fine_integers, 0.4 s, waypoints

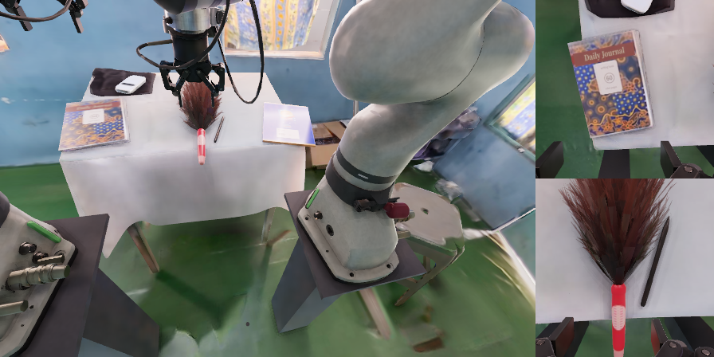R 323 -19 114, 0 -1 -100, -6 -100 1, 74. L 400 250 242, 1 0 -100, 0 -100 0, 88. Camera -244 -28 445, 64 -25 -73, -24 -96 12
32276,-1930,11387,31342,-883,1,7402,39997,25041,24205,31412,2,88,8776

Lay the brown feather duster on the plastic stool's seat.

32550,-1934,1944,31342,-726,95,3826,39981,25020,24180,31407,11,78,8776
